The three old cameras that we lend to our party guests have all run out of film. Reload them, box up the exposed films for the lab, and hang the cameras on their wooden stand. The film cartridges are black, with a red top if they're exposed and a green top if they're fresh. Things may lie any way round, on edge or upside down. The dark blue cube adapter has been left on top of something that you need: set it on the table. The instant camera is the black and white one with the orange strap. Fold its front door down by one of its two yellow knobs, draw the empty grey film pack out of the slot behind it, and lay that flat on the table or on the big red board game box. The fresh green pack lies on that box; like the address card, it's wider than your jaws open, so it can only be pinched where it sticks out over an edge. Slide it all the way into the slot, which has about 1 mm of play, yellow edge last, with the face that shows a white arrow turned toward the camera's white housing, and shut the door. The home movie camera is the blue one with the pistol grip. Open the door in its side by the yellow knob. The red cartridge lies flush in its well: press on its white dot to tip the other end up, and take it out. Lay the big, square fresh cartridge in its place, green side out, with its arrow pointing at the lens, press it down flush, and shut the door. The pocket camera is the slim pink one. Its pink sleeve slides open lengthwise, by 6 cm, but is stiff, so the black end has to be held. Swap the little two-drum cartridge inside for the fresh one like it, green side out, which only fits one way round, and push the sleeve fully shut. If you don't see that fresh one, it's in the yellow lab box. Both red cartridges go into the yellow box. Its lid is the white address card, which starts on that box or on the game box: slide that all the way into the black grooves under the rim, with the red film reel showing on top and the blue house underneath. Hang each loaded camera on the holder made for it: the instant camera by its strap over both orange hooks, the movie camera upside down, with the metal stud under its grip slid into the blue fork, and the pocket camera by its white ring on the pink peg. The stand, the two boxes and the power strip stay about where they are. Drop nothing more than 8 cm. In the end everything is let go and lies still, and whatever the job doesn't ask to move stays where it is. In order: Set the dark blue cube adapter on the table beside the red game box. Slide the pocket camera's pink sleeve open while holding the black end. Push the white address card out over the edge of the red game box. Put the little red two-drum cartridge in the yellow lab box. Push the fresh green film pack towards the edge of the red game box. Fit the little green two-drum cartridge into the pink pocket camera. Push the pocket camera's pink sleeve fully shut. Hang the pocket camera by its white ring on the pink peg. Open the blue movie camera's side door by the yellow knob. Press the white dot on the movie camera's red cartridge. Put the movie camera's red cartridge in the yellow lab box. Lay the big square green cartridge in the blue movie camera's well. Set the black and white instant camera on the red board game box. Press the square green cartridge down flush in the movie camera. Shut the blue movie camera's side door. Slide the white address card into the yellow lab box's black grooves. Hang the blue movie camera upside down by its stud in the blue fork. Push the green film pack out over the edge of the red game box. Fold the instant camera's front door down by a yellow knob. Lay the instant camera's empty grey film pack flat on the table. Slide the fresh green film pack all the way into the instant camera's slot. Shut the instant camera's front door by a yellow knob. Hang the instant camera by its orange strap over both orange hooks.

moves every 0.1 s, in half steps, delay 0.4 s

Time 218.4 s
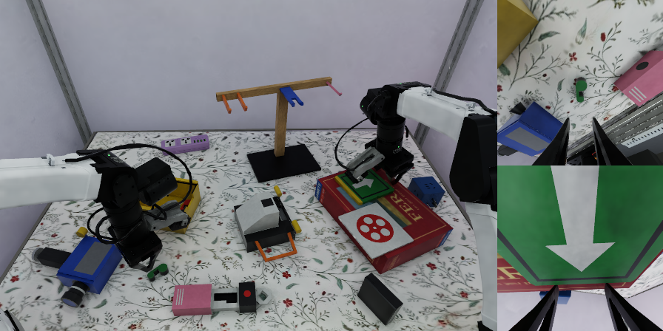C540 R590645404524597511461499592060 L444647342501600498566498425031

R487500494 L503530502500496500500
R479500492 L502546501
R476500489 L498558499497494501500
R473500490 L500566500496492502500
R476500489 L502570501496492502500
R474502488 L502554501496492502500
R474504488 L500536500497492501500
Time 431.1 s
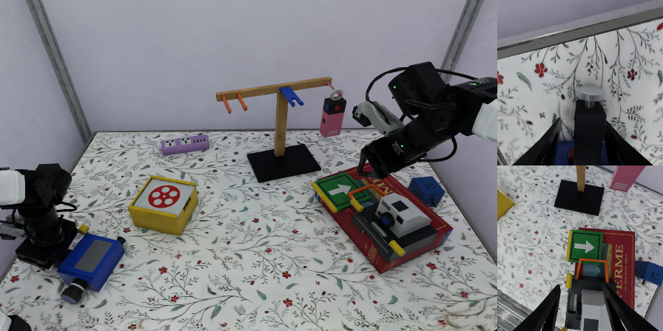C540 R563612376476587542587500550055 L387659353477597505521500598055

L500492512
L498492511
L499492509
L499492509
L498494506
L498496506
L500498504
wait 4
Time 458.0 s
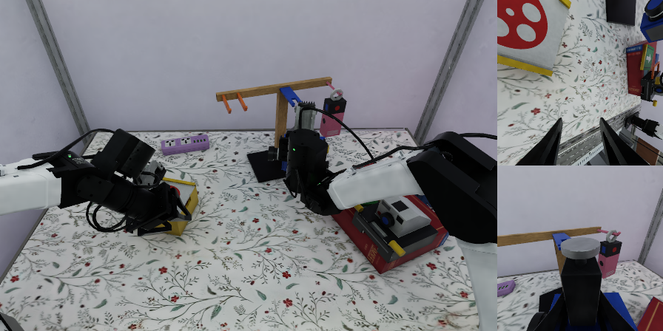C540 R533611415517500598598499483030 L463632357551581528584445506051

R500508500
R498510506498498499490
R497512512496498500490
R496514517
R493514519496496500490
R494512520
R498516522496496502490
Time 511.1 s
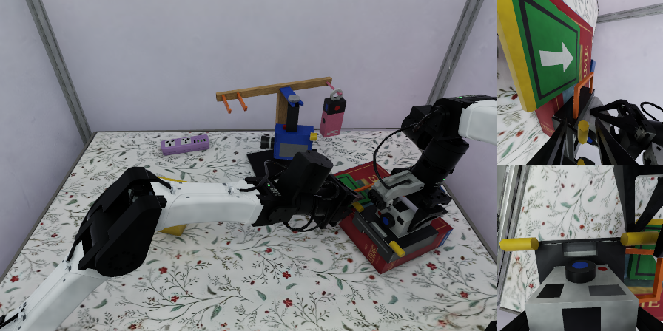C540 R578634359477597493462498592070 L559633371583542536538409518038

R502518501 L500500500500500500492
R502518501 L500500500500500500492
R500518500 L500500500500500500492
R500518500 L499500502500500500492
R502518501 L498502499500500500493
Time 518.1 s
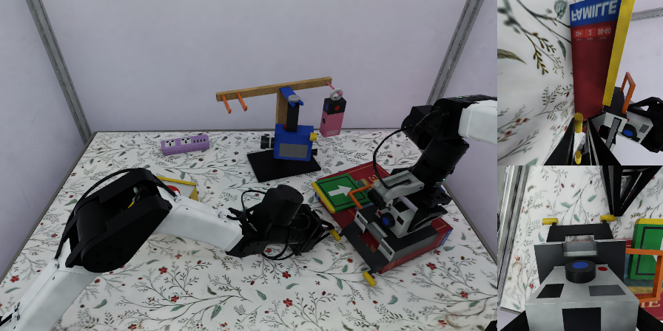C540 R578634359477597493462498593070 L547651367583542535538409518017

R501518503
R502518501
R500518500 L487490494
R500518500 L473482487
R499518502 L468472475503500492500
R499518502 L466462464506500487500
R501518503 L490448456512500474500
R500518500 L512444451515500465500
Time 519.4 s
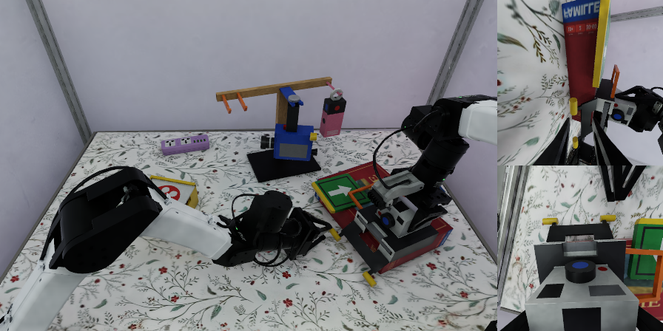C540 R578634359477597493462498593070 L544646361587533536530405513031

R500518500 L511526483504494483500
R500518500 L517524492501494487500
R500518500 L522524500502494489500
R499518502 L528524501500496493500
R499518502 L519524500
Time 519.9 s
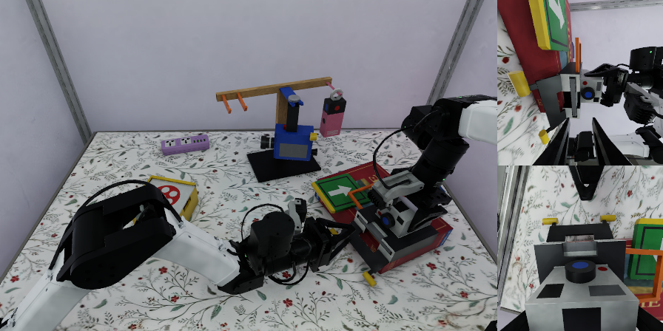C540 R578634359477597493462498593070 L552635351593503537503400501031

R499518502 L514526504
R500518500 L511530505
R499518502 L513534506
R499518502 L516540505495498504500
R500518500 L515544507496498507500
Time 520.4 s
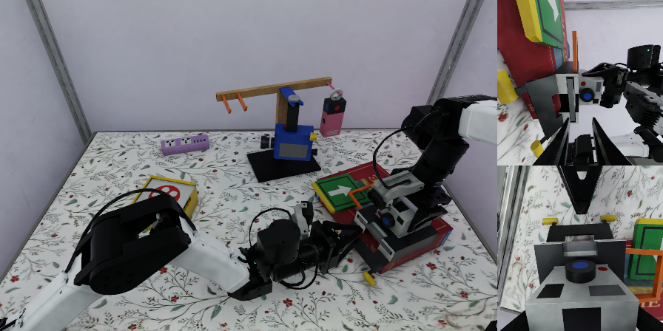C540 R578634359477597493462498593070 L556634352593497538497400499031

R502518501 L515548507495498508500
R499518502 L510550504494498510500
R499518502 L506552502494498510500
R500518500 L502552501494498510500
R502518501 L500552500494498510500
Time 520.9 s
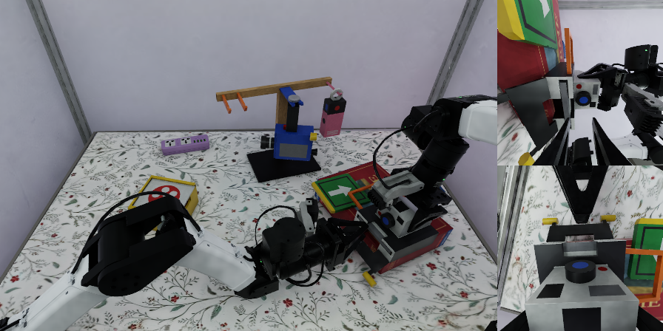C540 R578634359477597493462498593070 L559633353592494538494400497031

R502518501 L500550500494498510500
R499518502 L500548500494498510500
R499518502 L500546500494498510500
R499518502 L498532499496498507500
R499518502 L499512497
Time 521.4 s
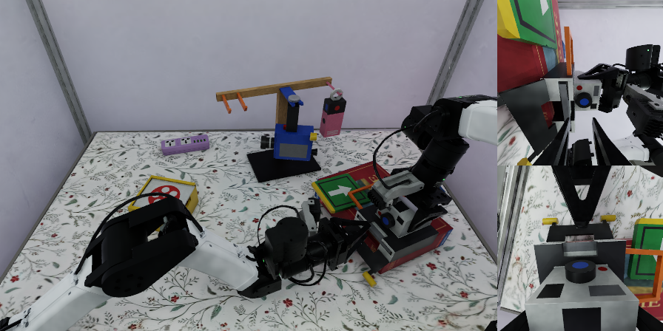C540 R578634359477597493462498593070 L560634353592494538495400498031

R500518500
R499518502 L500494496
R500518500 L499494497
R500518500 L498494499
R499518502 L499494502
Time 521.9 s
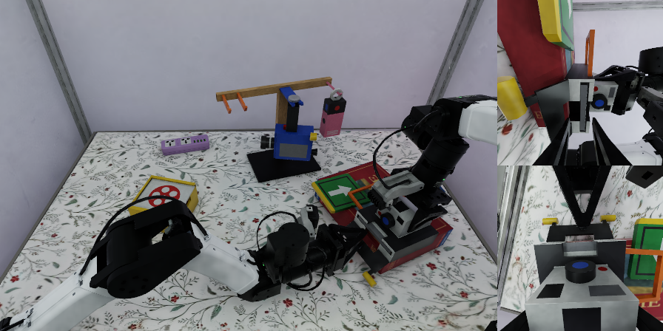C540 R578634359477597493462498593070 L560640354592499539499400500031

R499518502 L499494502
R502518501 L499494502
R499518502 L499496502
R499518502 L499496502
R499518502 L499494502
R501518503 L503496502
R500518500 L510496504
R499518502 L514496504
R500518500 L518496505
R500518500 L520506506501502503500
R499518502 L521520504
R499518502 L515528502498502506500
R499518502 L512528500498502506500
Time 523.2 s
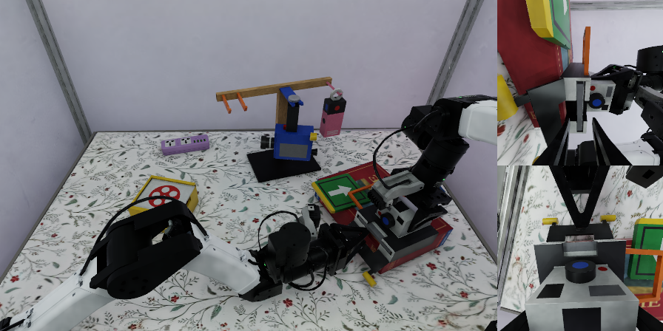C540 R578634359477597493462498593070 L561638353592497539497400500031

R499518502 L507526500498502506500
R499518502 L506520499498502506500
R499518502 L506516499
R500518500 L506516499
R500518500 L506514499
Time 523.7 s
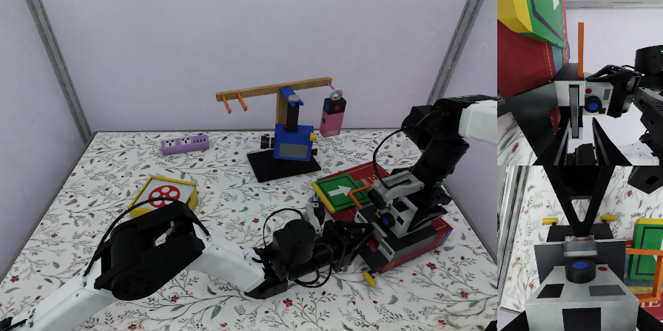C540 R578634359477597493462498593070 L563637354592496539496400499031

R500518500 L503514499
R499518502 L501510498
R499518502 L501504498
R500518500
R502518501
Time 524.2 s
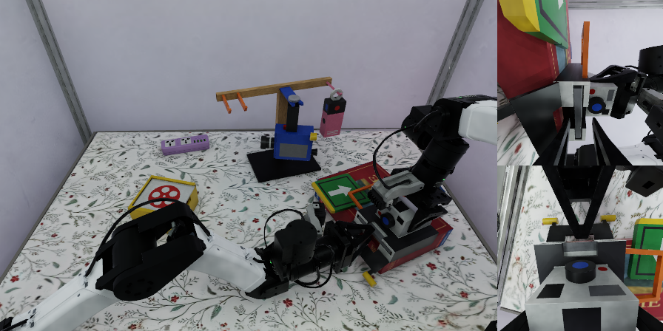C540 R578634359477597493462498593070 L564639354592498539498400500031

R499518502
R499518502 L506496502
R499518502 L512496503
R502518501 L518496505
R502518501 L518502505
R499518502 L512506503
R499518502 L512508503
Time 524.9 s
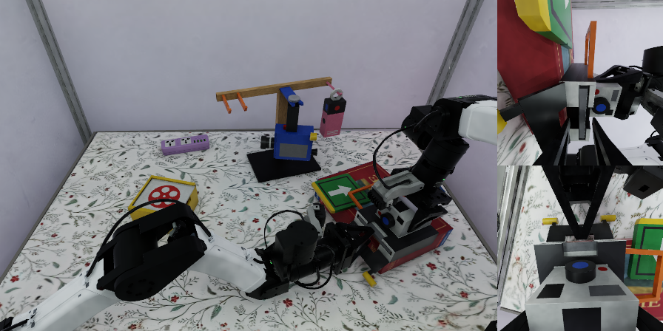C540 R578634359477597493462498593070 L564639355592499539499400500031

R499518502 L514506504501502503500
R500518500 L512504503
R499518502 L506506502
R499518502 L502508501
R499518502 L499506502
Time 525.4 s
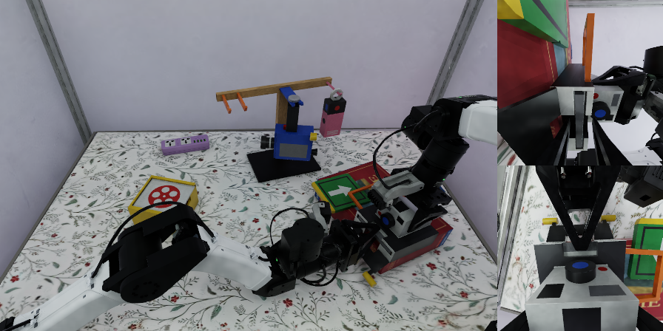C540 R578634359477597493462498593070 L567638356592498539498400500031

R500518500 L499504502
R499518502
R499518502
R501518503
R500518500
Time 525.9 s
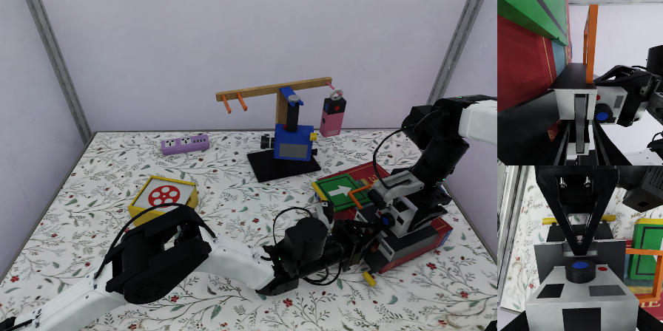C540 R578634359477597493462498593070 L568639356593498538499400500031

R500518500
R499518502
R500518500
R499518502
R500518500
R499518502
R499518502
R499518502 L500500500498500499469
R500518500 L500500500498500499469
R499518502 L500500500498500499483
R499518502 L500498500498500499492
R499518502 L500498500498500499492
R501518503 L500498500498500499492
R501518503
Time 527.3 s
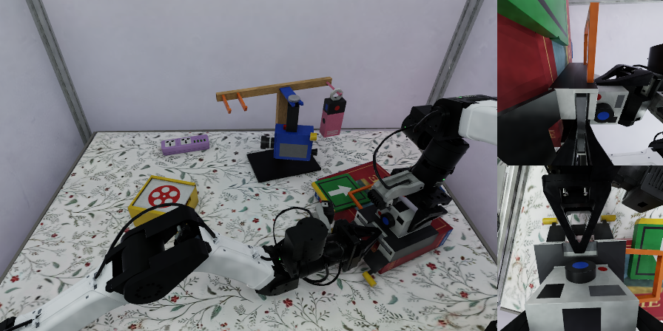C540 R578634359477597493462498593070 L568639356593499538499400499008

R499518502
R499518502
R499518502
R502518501
R499518502
R499518502
R501518503
R499518502
R499518502
R499518502
R500518500
R500518500
R501518498494498498490 L494500498
R501518498494498498490 L489500495
R501518498494498498490 L485500493
R500518500 L479500492
R500518500 L475500491
R502518501 L473500490
R502518501 L473498490
R502518501 L473498490
R502518501 L470498491
R502518501 L470498491
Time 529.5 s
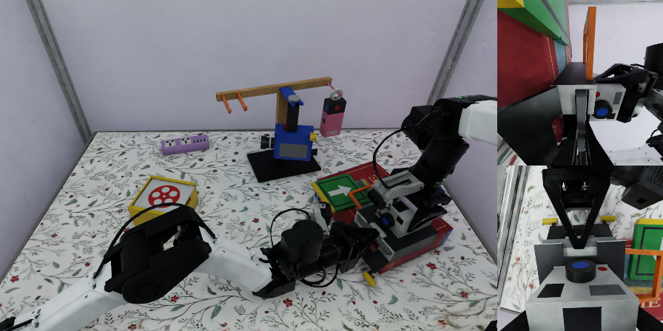C540 R578634359477597493462498593070 L567639355593497537497400499009

R502518501 L469498490
R502518501 L469498490
R502518501 L469498490
R502518501 L469496490
R502518501 L469496490
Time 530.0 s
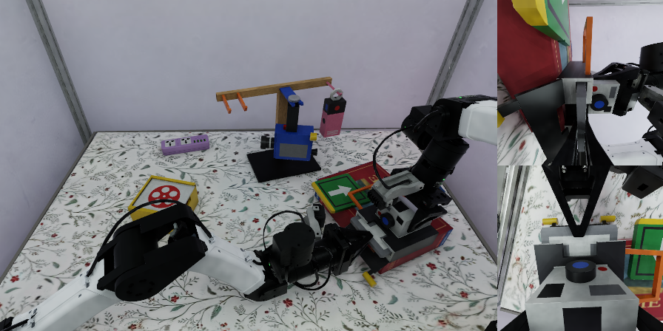C540 R578634359477597492462498593070 L562639353593497537497400499009

R502516501 L469496490
R502516501 L469496490
R502516501 L467496489
R502516501 L468496487
R502516501 L468496487
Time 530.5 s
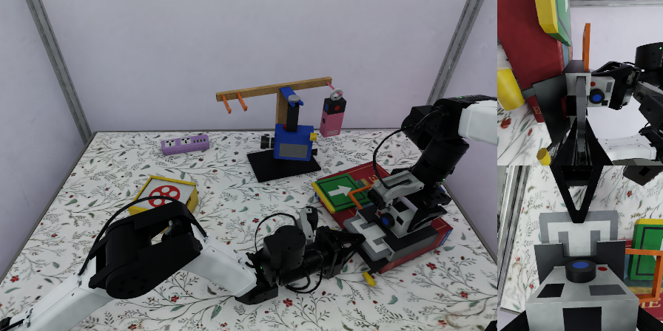C540 R578634359477597492462498593070 L559639352593497537497400499009

R502516501 L470494488
R502516501 L470496488
R502518501 L468494487
R502516501 L468494487
R502516501 L468494487
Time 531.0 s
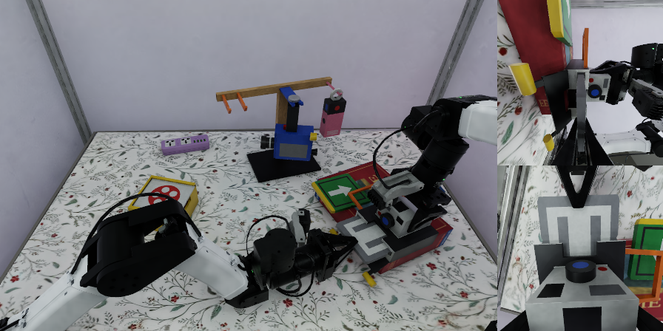C540 R578634359477597492462498593070 L554639350593497537497400499009

R502516501 L468494487
R502516501 L468494487
R502516501 L469494485
R502516501 L471494486
R502518501 L471492486
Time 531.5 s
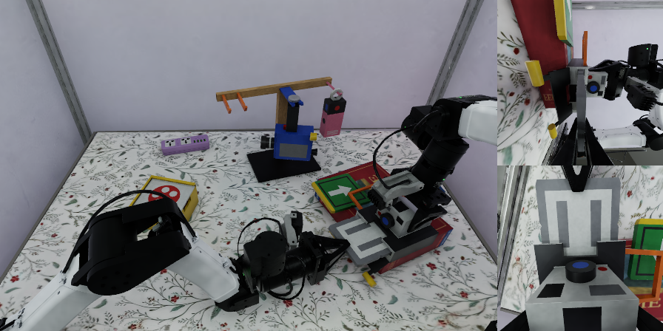C540 R578634359477597492462498593070 L549639348593497537497400500009

R502516501 L471494486
R502516501 L471492486
R502516501 L474492488
R502516501 L474492488
R502516501 L474492488
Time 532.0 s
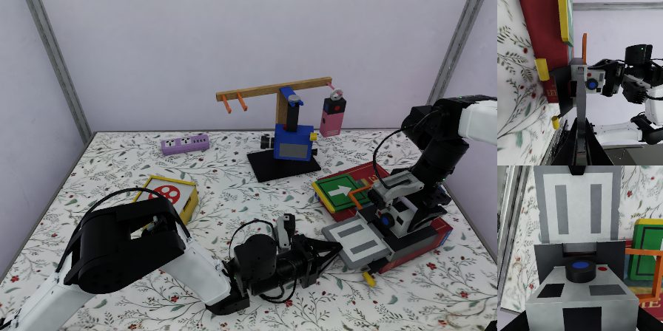C540 R578634359477597492462498593070 L545639346593497536497400500009

R502516501 L477492488
R502516501 L484486492
R502516501 L492468495505498496492
R502516501 L493460496506498494492
R502518501 L493460496506498494492
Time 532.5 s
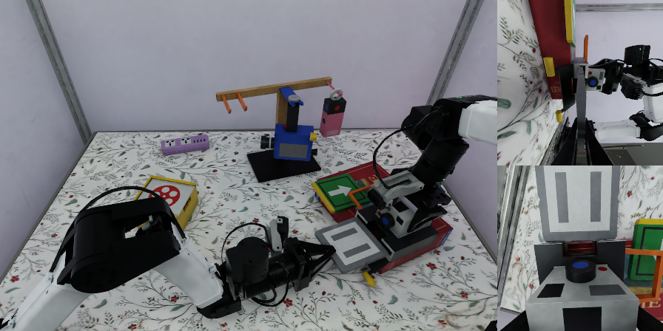C540 R578634359477597492462498593070 L542641345593500536499400501009

R502518501 L494460494506498494492
R502516501 L496462495506498494492
R502516501 L499466497506498494492
R502516501 L500482500
R501516503 L498498503
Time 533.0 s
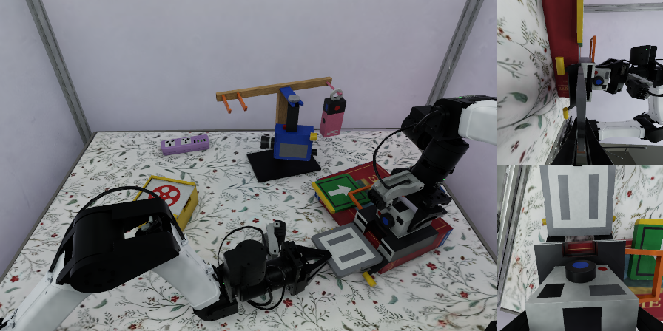C540 R578634359477597492462498593070 L540643344593502536501400502009

R502518501 L498504503
R502516501 L499506502
R502516501 L499504502
R502518501
R502516501
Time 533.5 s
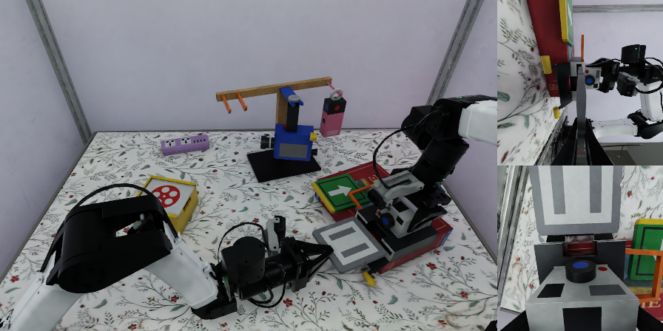C540 R578634359477597492462498593070 L540638344593499537499400501009

R502516501
R502516501 L499504502
R502516501 L499504502
R502518501 L499506502
R502516501 L499506502
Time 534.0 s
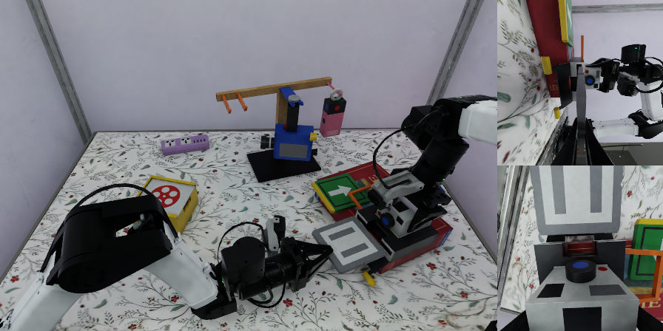C540 R578634359477597492462498593070 L540638344593499537499400500009

R502516501 L500508500
R502516501 L500508500
R502516501 L497498498496500507492
R502516501 L492486497494500513492
R502516501 L489472495492500521492
R502516501 L487446494489500524492
R502516501 L464436496488500530492
R502516501 L437450498484502540492
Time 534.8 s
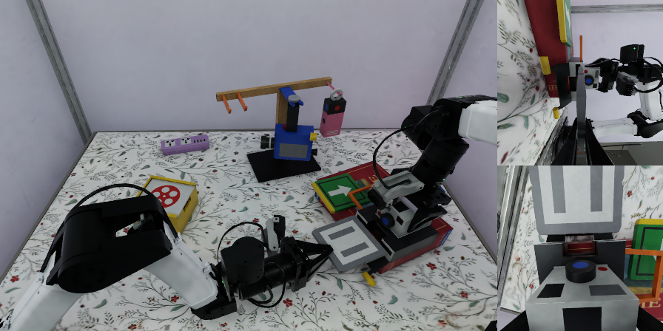C540 R578634359477597492462498593070 L540638344593499537499400500009

R502516501 L414498498482502550492
R501516503 L405540501479504555492
R502518501 L415564500481504552492
R502516501 L415580491480506551492
R502516501 L414578483480508547492
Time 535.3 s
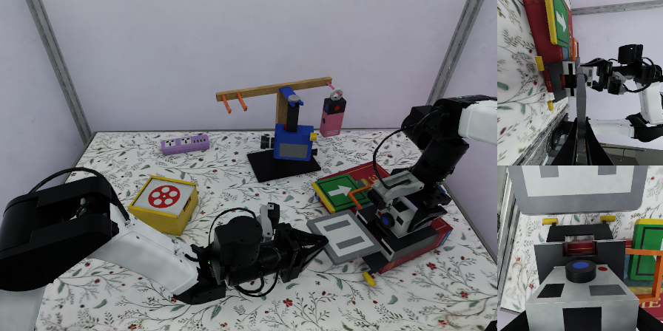C540 R578634359477597492462498593070 L534627342592512537512401504009

R501516503 L419560482482508540492
R502516501 L430548484485506531492
R502516501 L445542486487504525492
R501516503 L453544484489504521492
R502516501 L463540488489504517492
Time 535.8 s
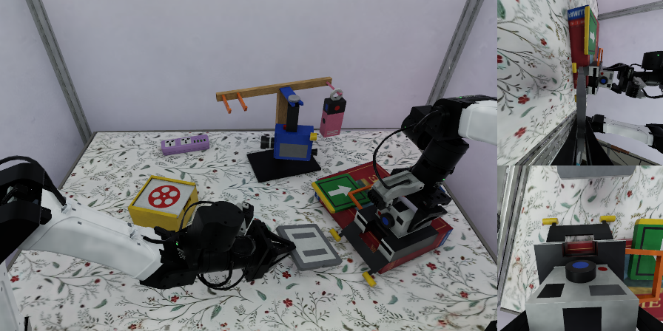C540 R578634359477597492462498593070 L519635343585539534537408513009

R502516501 L473532495493504512492
R502516501 L483522496496502507492
R502516501 L489520498
R502516501 L492520497
R502516501 L494520498
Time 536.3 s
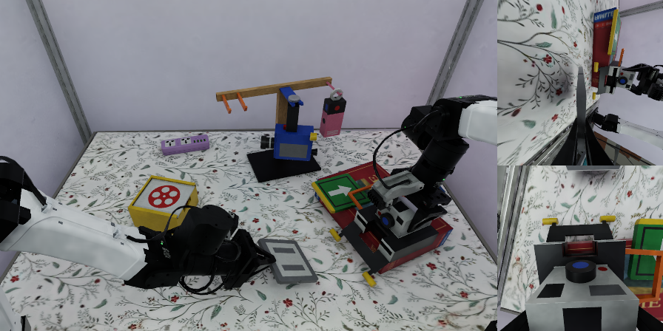C540 R578634359477597492462498593070 L510643341580551530548414518009

R502518501 L496524500
R502516501 L497530501
R502516501 L497530501
R502516501 L497526501
R502516501 L496518500
